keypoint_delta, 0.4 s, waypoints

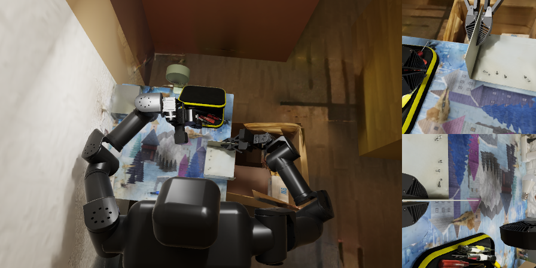R 111 1298 349, -79 61 9, 12 1 99, 3. L -8 1228 422, 47 88 3, -88 47 -5, 0. Camera 1357, 0 96 30, 100 0 0

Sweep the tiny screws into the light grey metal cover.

R449506500505507504504507495 L500500500
